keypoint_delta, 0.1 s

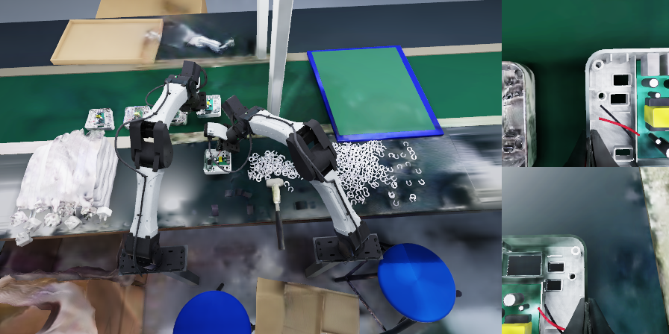R -129 880 538, -62 79 -4, -4 1 100, 2. L -227 869 724, -3 91 40, 100 0 7, 2. Camera 928, -1 89 46, 100 1 0

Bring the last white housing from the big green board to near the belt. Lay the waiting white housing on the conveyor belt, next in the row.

R500494500496498502496498493 L500503500496500500505500500
